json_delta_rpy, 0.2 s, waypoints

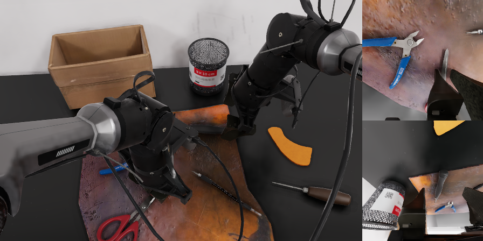R 443 -71 56, 6 34 -94, -99 15 -1, 79. L 312 73 17, 2 -1 -100, -65 -76 -1, 27. Camera 40 30 575, 61 -1 -79, -4 -100 -2

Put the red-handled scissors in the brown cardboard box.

{"right": {"position": {"x": 0.1, "y": -0.1, "z": 0.0}, "rotation": {"roll": 0.3, "pitch": 0.5, "yaw": -0.5}, "grip": 0.78}, "left": {"position": {"x": -3.0, "y": 3.3, "z": -7.1}, "rotation": {"roll": 0.5, "pitch": 0.6, "yaw": 0.5}, "grip": 0.15}}
